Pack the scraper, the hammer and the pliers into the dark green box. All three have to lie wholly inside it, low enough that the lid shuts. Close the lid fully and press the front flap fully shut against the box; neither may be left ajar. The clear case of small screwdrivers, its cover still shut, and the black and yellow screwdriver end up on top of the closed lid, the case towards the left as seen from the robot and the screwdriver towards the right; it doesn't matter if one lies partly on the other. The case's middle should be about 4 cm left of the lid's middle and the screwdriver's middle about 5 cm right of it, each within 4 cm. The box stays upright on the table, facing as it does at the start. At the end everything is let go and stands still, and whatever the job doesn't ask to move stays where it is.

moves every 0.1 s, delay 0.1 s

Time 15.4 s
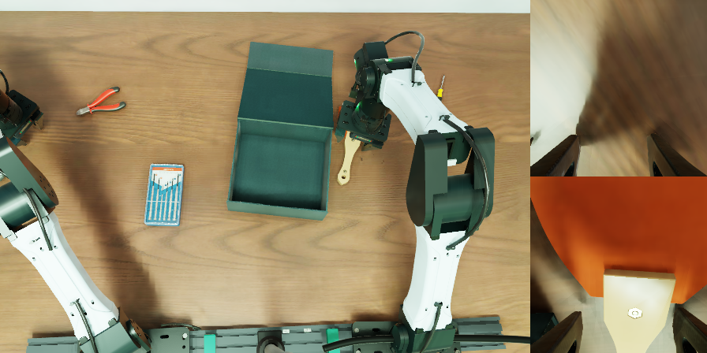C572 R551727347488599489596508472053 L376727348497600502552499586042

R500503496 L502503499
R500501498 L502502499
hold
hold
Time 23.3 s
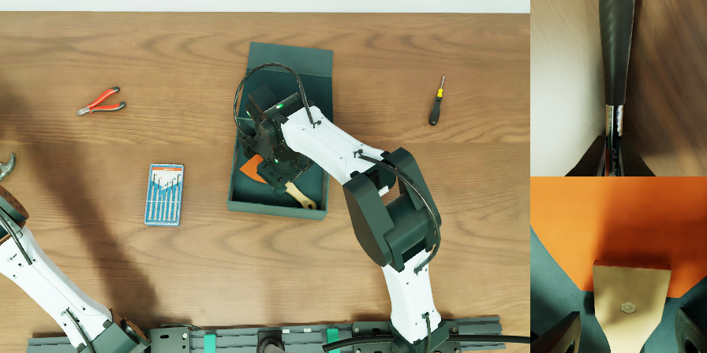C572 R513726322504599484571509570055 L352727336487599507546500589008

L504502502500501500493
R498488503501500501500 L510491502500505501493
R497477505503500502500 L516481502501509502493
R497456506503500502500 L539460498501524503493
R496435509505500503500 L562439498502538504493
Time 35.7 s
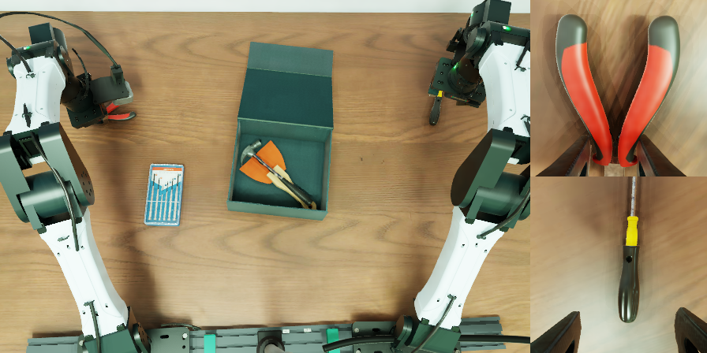C572 R600711369505599514595499468055 L420722358512599511536506407028

L581429488512512503490
L578456483506510502490
L576481479501509502490
L577490478498509502490
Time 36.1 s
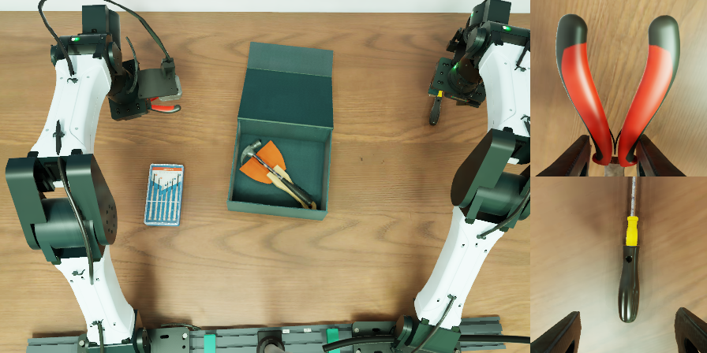C572 R600711369505599514595499468055 L448704354514597518521515403028

L578487482500509502490
L578483486501509501490
L578483481500508501490
L577484480500508500490
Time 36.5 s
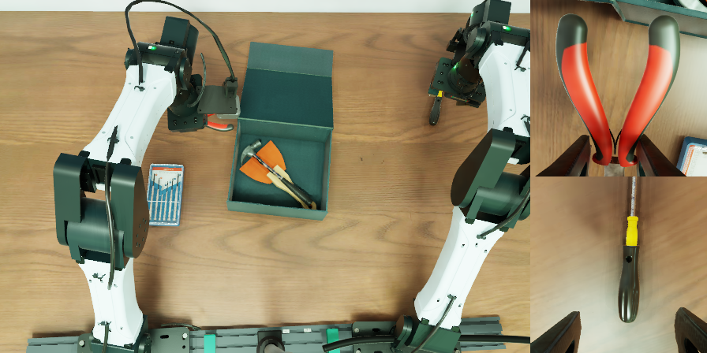C572 R600711369505599514595499468055 L479705345515598509505509401028

L578485481500508500490
L578489480499508500490
L566497482498506501490
L553502483498505501490
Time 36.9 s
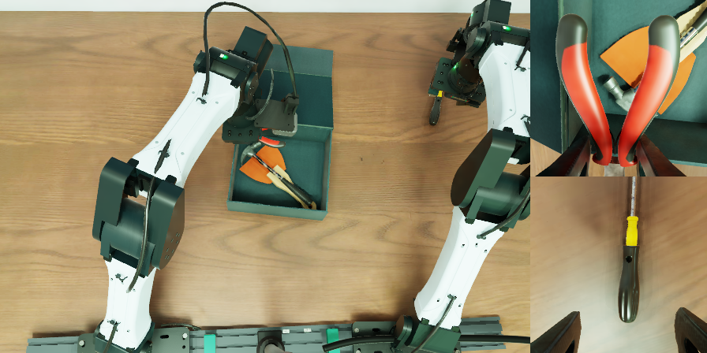C572 R600711369505599514595499468055 L502703339516598506494507400028

L530511490
L514518496
L506527500
L502537500501499501490
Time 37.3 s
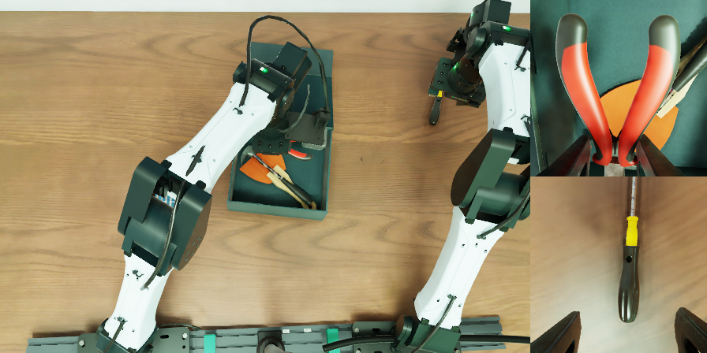C572 R600711369505599514595499468055 L512707335517598504490505401028

L501537499
L499534496
L499521496
L500510498
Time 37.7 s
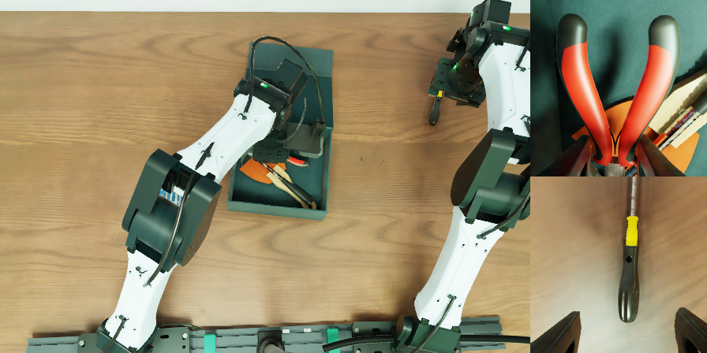C572 R600711369505599514595499468055 L512719336517598504491506401028

L500502500
hold
hold
hold
hold
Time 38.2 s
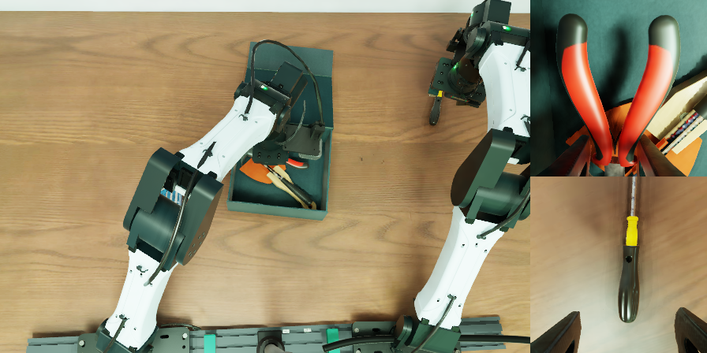C572 R600711369505599514595499468055 L512720336517599504491505401028

hold
hold
hold
L502499499
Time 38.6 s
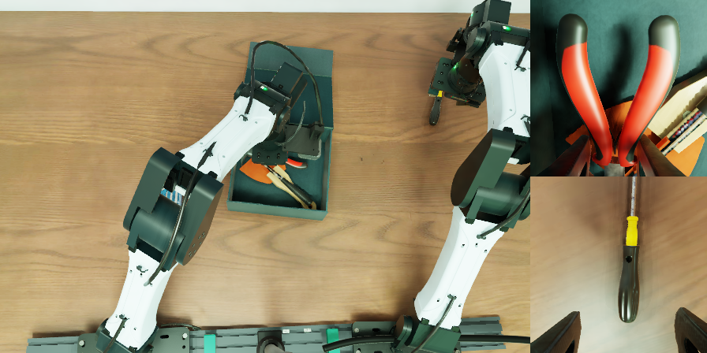C572 R600711369505599514595499468055 L512721336516599504491506401028

L502499499
L502498499500500500521
L501498499500500500521
R500505498 L503484504503500498517
R501510495498500501500 L505470509505500497500
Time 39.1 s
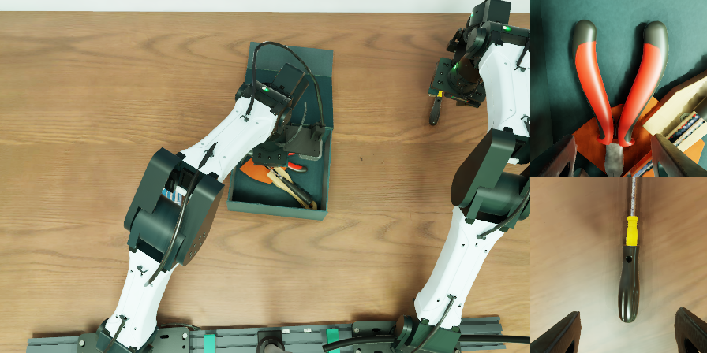C572 R600711369505599513595499468055 L512721335515599504491506401047

R502518498499500500500 L504449507504500497500
R505522503502501500500 L503429506504499497500
R503535502 L498425508503487491500
R502542499 L493428510501475486500
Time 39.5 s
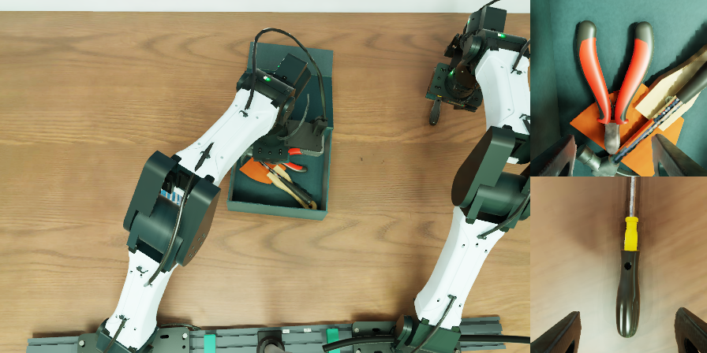C572 R601717369506599515595499468055 L512712335514599502492503400047

R500535498 L489444515497460477500
R499528497 L485459524494448470500
R499518497 L482473525489443465517
R500512499 L482482518482443462518
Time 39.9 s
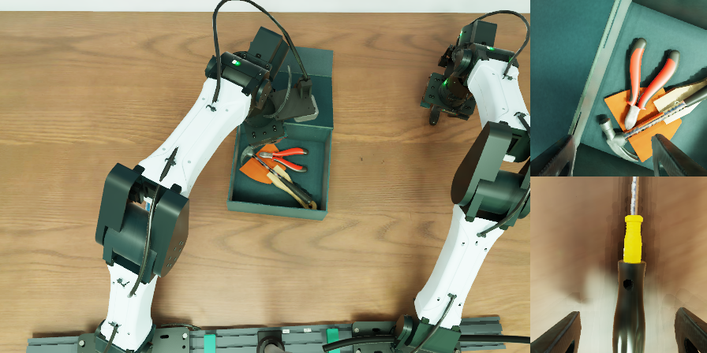C572 R602725369506599515595499468055 L508698342531594513531503405051

R499510499 L485485515478446459509
R499509500 L486483514476449458500
R500509500 L486484513472453457500
R500509499 L486485514470457456500
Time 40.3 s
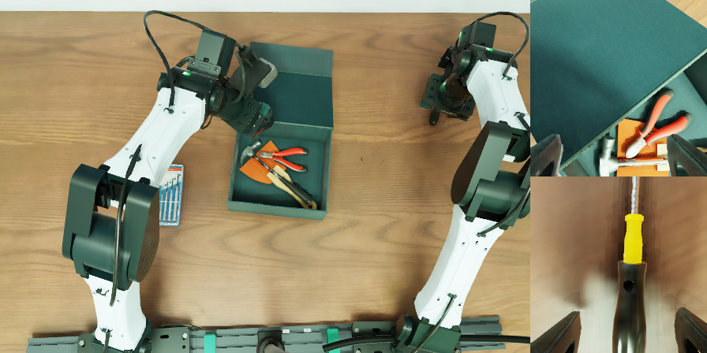C572 R602725369506599515595499468055 L501699351554580525573470438065

R499508499 L485488514468461456500
R499505499 L484489514466465456500
R500503500 L484488513465470455500
L483490513464474455500
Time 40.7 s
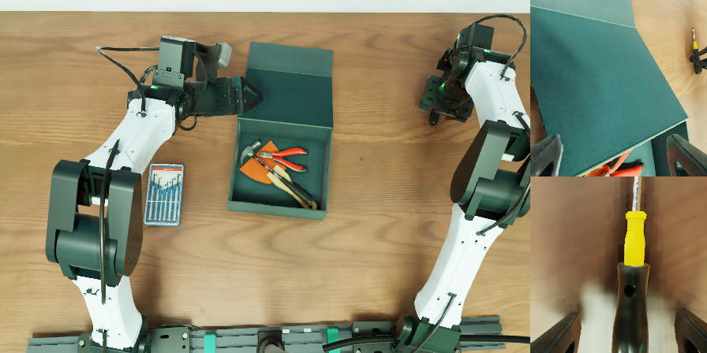C572 R601727369505599514595499468055 L494697360572559537568429481065

L482496512461479456500
L482500511458484457500
L483509509460489461500
L484516507463493465500
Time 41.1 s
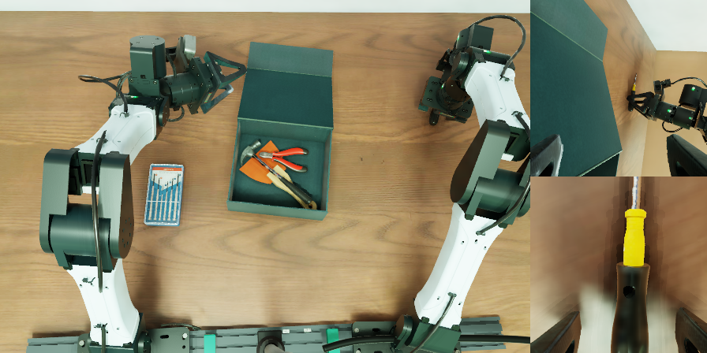C572 R602728368505599513595499468055 L488695368583535543532407515065

L489535501471497476500
L492550497478499484500
L495547494485500491500
L495537495490501495500
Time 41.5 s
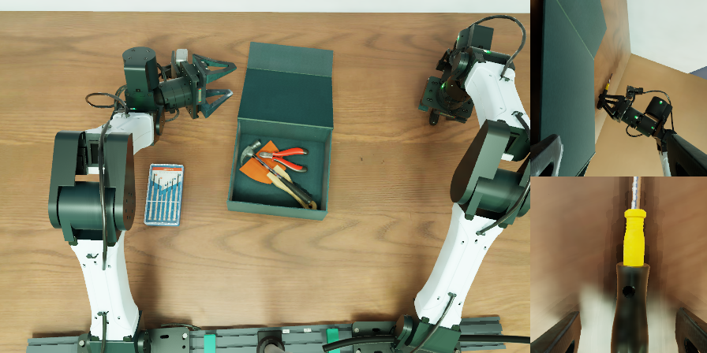C572 R602728368505599513595499468055 L485705370588524541508408537065

L495518497494501497500
L494506499
L494501500
L494500500
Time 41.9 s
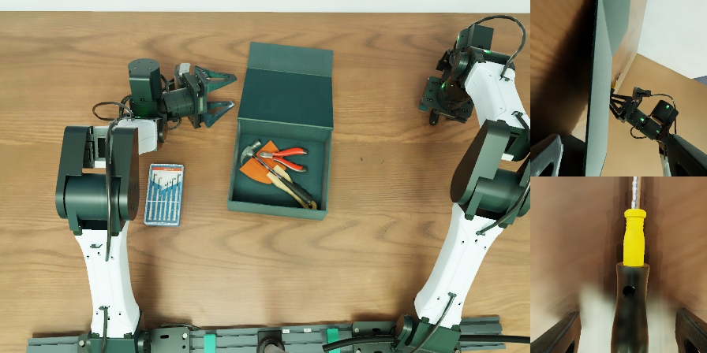C572 R602728368505599513595499468055 L486712369589525539506410544065

L494501500
L494501501
L495501501
L497501501
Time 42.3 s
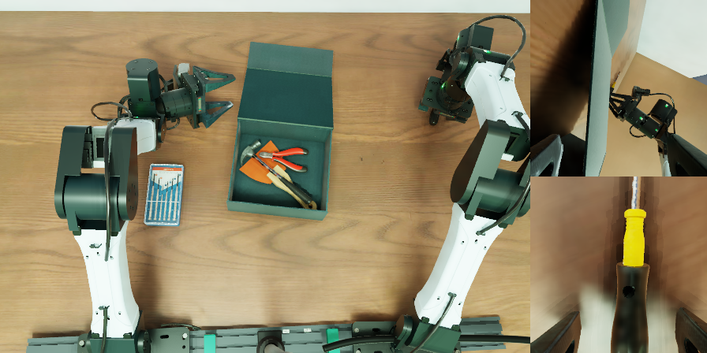C572 R602728368505599513595499468055 L484712369589524539505410544065

hold
hold
L500498502
L500498502
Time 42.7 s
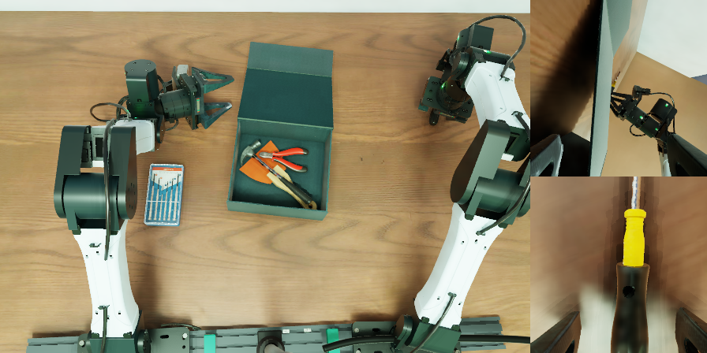C572 R602728369505599513595499468055 L484712368589524538505411544065

L499498502
L500499502
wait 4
L504501502
L508502503
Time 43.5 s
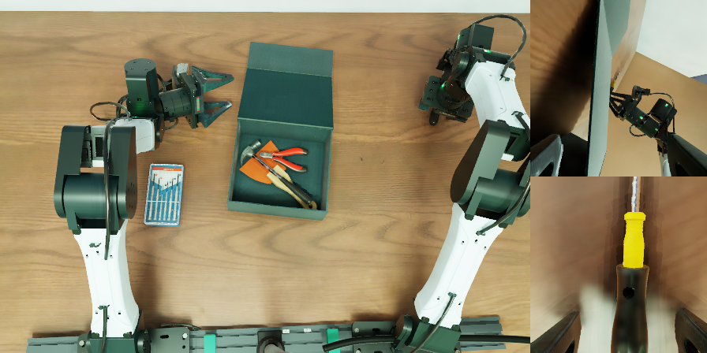C572 R602728369505599514595499467055 L484712369589524539505410544065

L522505509
L534508513
L536509512
L532508509498499500500
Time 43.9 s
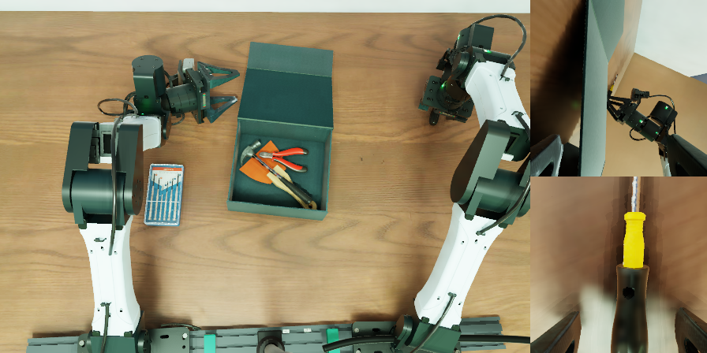C572 R602728369505599514595499467055 L489713372589523538505409541065

L518502507502499501500
L509497506505500502500
L506488504513503503500
L506481502521506505500
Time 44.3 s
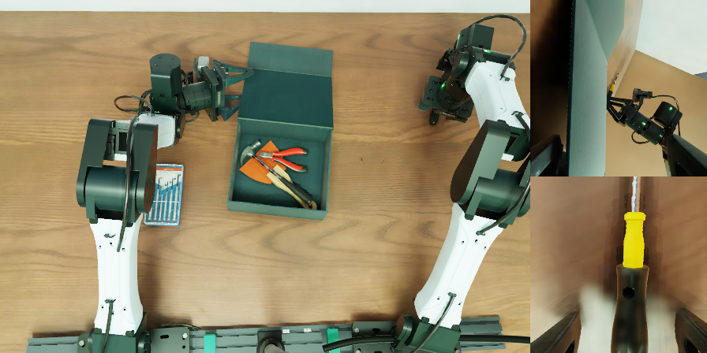C572 R602728369505599514595499467055 L495714374590522538506408539065

L507474498530509506500
L508467494536511507500
L508465490542513508500
L507465487544513508500
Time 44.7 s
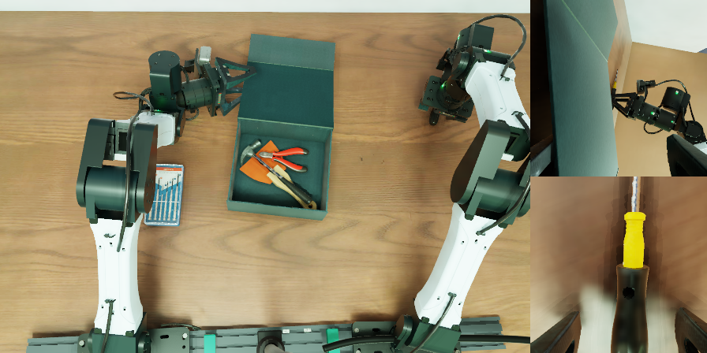C572 R602728369505599514595499467055 L496710374592518536514402514065

L505463484547513509486
L503463482547512509486
L502460478549512509475
L502453477551512509481
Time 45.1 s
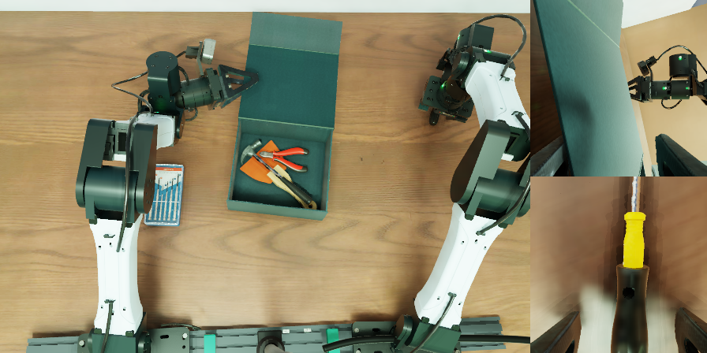C572 R602728369505599514595499467055 L496705372594512532522407471047

L503450474552512509488
L503449471552511510500
L502452467552511510500
L502455465553510510500
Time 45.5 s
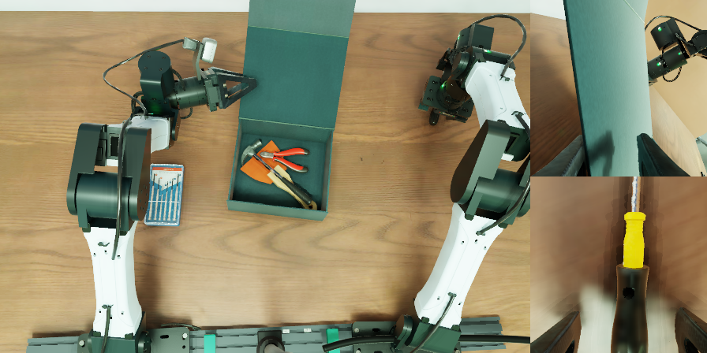C572 R602728369505599514595499467055 L496696366596507527525432431031

L501458462554509510500
L499462459554509510500
L498468455554508510500
L497473452554508510500
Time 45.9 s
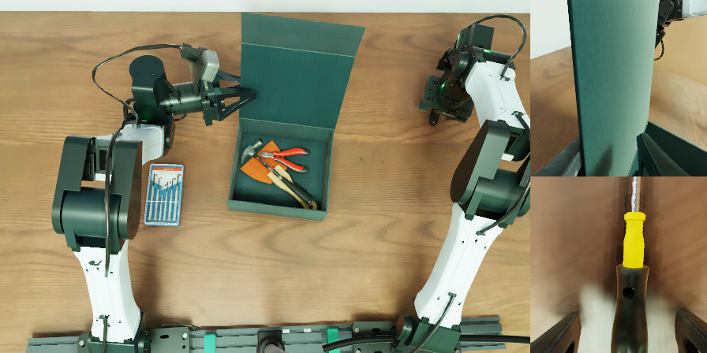C572 R602728369505599514595499467055 L496687355597505522523475406030

L496483450553507511500
L495489449552507511500
L495499450552507511500
L494506451552507510500
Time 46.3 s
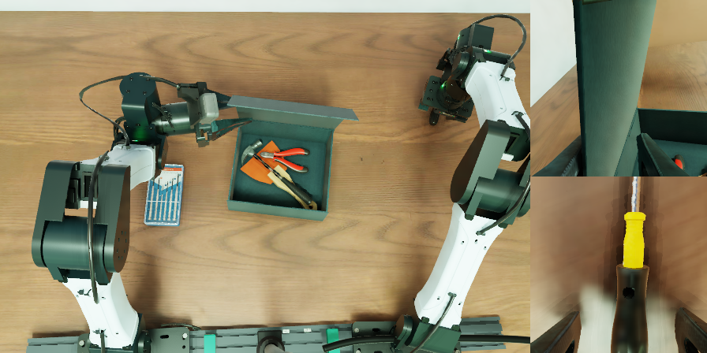C572 R602728369505599514595499467055 L495683340598507518516523404030

L494516454552507511500
L494522457550507511500
L495525464551507511500
L496526470551508510500
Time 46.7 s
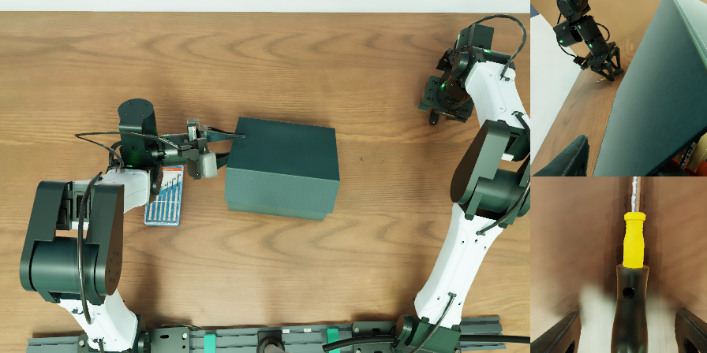C572 R602728369505599514595499467055 L493692326598511515505562422030

L497522477544507509500
L497520481536506507500
L497515486524504505500
L496512489514502504500
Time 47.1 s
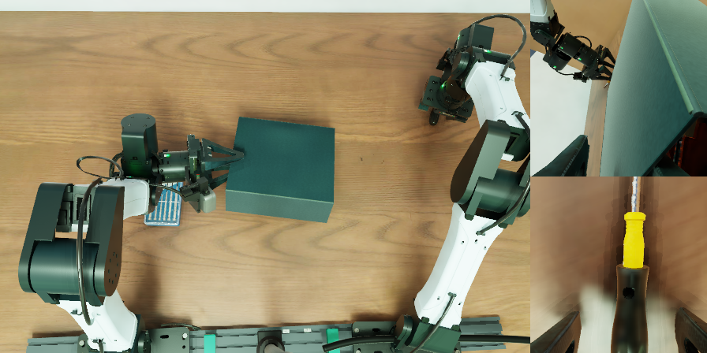C572 R602728369505599514595499467055 L492699321598514513494588454030

L485508491506495504500
L473504492502488505500
L465500492498482506500
L464492494498480507500
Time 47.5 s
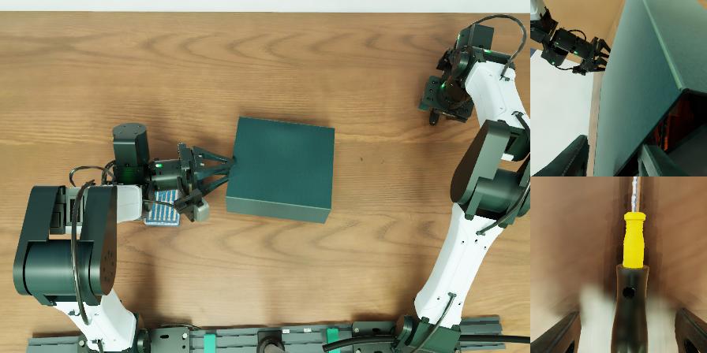C572 R602728369505599514595499467055 L487702319596517520493591459030

L482488482483482508500
L499488470468483508500
L515489462457479509500
L523495459451474510500
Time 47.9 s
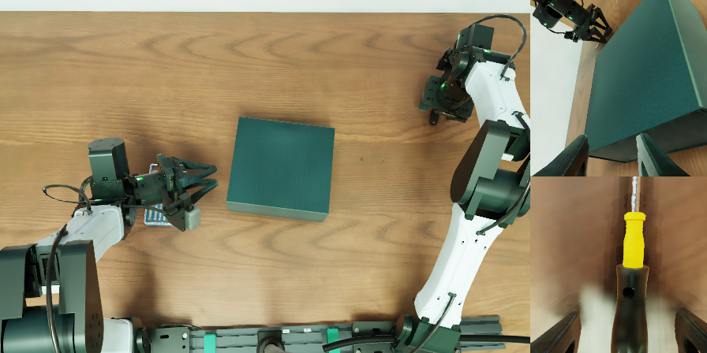C572 R602728369505599514595499467055 L482697313590530532495579439030

L524505459446466509500
L521511464446458510500
L518517471450451509500
L516519477455445508500
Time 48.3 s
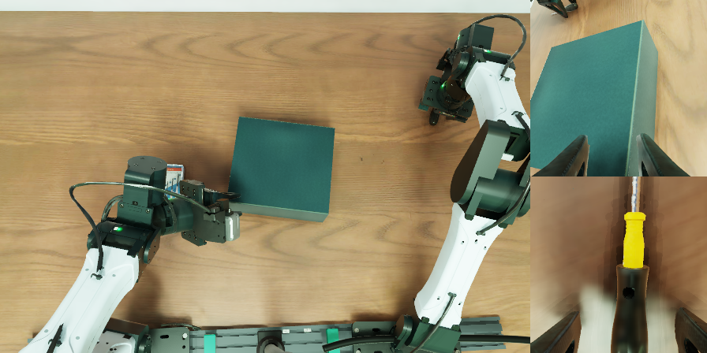C572 R602728369505599514595499467055 L494694299578555530505541409030

L513532486463440506500
L512543492470436504500
L510556499479435499500
L505570500483435497500
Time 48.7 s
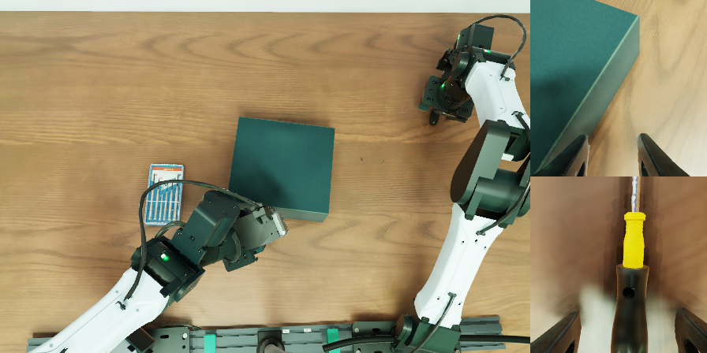C572 R602728369505599514595499467055 L508704292557572539550508414030

L495558506489445497500
L489539512494456497500
L487516522500470497500
L490506525501482498500
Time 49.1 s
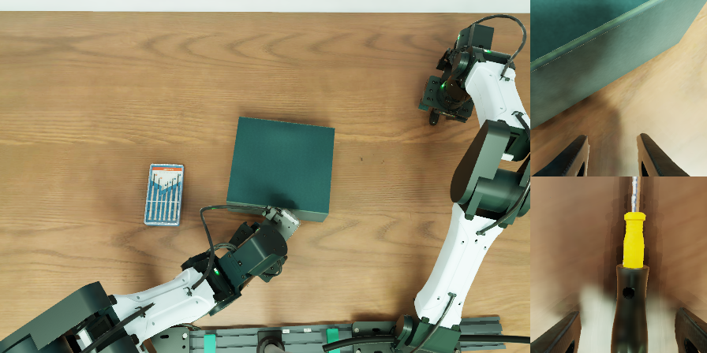C572 R602728369505599514595499467055 L510719293540576551579500439030

L493499523502490499500
L497495523503494499500
L499495514502496499500
L499496507
